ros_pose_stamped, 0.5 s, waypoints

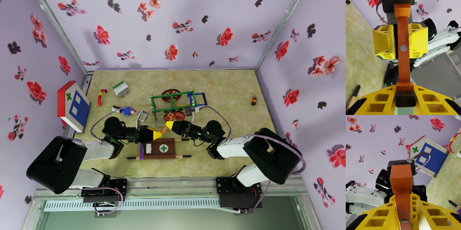R 221 8 213, 29 95 12, 48 -4 -87, 20. L 182 52 193, -6 -100 2, -54 5 84, 16. Camera -106 -5 847, 50 -1 -86, -1 -100 0
right_pose: {position: {x: 0.2212, y: 0.0078, z: 0.2132}, orientation: {x: -0.661, y: -0.067, z: -0.287, w: 0.691}}
right_gripper: {position: 0.0201}
left_pose: {position: {x: 0.1824, y: 0.0516, z: 0.1930}, orientation: {x: 0.666, y: -0.215, z: 0.181, w: 0.691}}
left_gripper: {position: 0.0156}

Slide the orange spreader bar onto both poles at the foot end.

right_pose: {position: {x: 0.2167, y: 0.0081, z: 0.2154}, orientation: {x: -0.654, y: -0.090, z: -0.300, w: 0.689}}
right_gripper: {position: 0.0199}
left_pose: {position: {x: 0.1836, y: 0.0512, z: 0.1949}, orientation: {x: 0.665, y: -0.212, z: 0.189, w: 0.690}}
left_gripper: {position: 0.0000}
